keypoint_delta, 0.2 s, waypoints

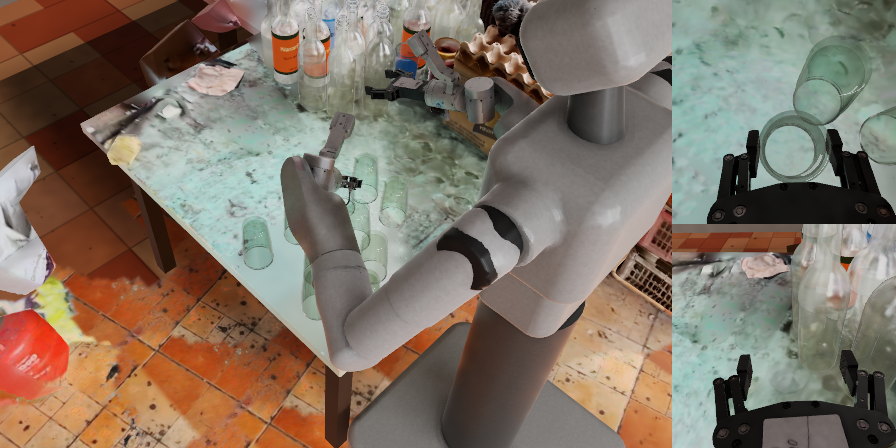R 117 980 1247, -76 28 59, 62 2 79, 70. L 28 1071 1030, 21 70 68, 96 0 -29, 53. Camera 1176, 1 76 64, 100 -2 0

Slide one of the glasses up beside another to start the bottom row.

L501505500518500493486501504
